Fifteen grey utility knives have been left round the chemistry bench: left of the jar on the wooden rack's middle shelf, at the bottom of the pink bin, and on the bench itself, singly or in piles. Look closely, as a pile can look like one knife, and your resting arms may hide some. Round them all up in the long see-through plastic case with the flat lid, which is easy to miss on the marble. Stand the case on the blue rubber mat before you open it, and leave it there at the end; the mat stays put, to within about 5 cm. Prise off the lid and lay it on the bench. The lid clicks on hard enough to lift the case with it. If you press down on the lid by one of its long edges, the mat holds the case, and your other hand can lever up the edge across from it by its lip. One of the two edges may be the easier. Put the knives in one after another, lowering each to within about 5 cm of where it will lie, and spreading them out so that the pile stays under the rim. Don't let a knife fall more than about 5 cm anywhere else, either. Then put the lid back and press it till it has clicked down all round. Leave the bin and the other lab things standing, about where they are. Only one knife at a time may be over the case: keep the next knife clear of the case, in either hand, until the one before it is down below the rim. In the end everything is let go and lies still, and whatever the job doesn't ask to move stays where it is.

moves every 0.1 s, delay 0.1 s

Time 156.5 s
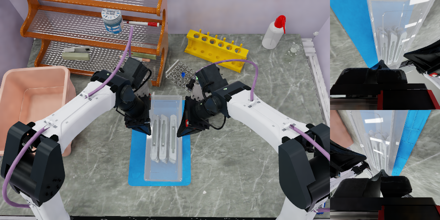C565 R506693323437578501578563500000 L484693324536593501593464496000

R508514498499503493500 L497513496499500503500
R507506499499503492500 L496506497499500503500
R505498500499503492500 L496498498499500503500
R503490501499503492500 L495490499498500503500
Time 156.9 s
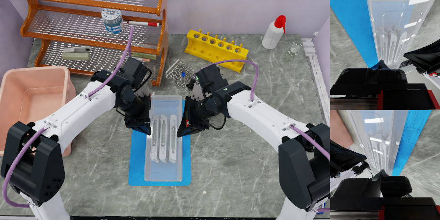C565 R506693323437578501578563500000 L484693324536593501593464496000

R506476499500503493540 L492474497499500503540
R509464497499503495540 L490460495498500502540
R515460492499503495538 L486455490498500502538
R519456489500502496507 L482454485498501502508
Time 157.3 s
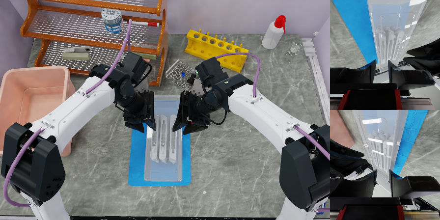C565 R507687324440580500580560499039 L483687326534594502594466496039

R517465489501502497500 L482465485
R514476492502502497500 L484474488
R509488494501501497500 L488483491
R506494496501501497500 L491487494
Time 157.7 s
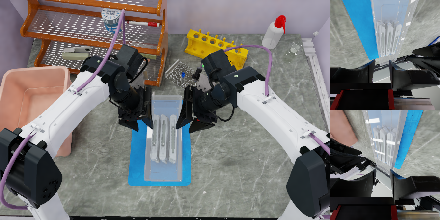C565 R510679322441580500580559497044 L481680323533595499594467497045

R505494498502501497500 L493488496
R504494500503501498500 L493488497
R503494500503501498500 L495489498
R502494501503501499500 L496491499
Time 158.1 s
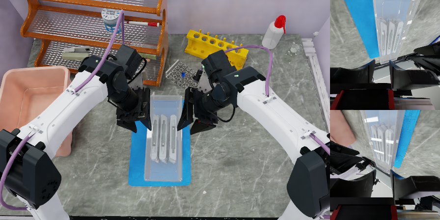C565 R511679321442581499581558496044 L479679322532595499595468496045

R501495500 L499495500
R500497500
L500502501
L501502501
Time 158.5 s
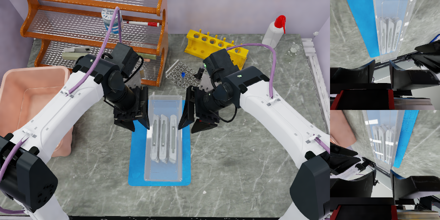C565 R511677321443582502582557498044 L479676322533594500594467495045

L501502501
L501502501
L500503500
L500503500
L500503500
L500503500
L500503500
L500503500
L500503500
L500503500
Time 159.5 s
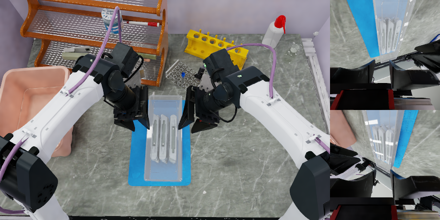C565 R511677321443582502582557497044 L479676322533594501594467495045

L500503500
L500502500
L500502500
L500502500
L500502500
L500502500
hold
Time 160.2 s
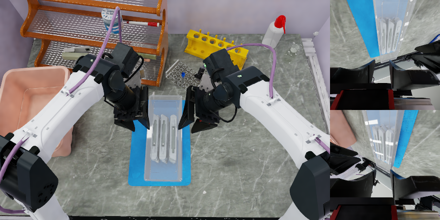C565 R511677321443582502582557497044 L479676322533595500594467495045

done
